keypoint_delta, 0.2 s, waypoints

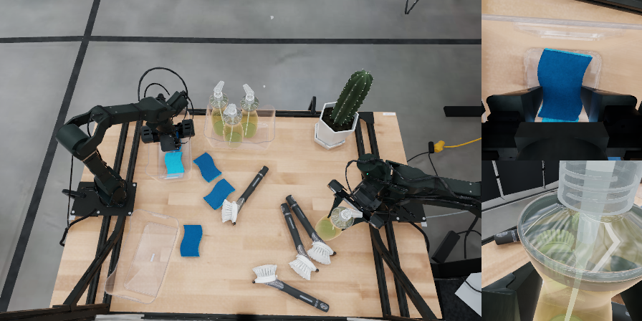R 297 889 192, -67 33 -66, -71 -3 71, 49. L -253 1006 537, -1 99 14, 99 -2 16, 51. Camera 1039, 1 92 40, 100 -1 0

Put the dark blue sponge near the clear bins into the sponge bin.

R500500500471499529530501470 L499500499466501495534500506
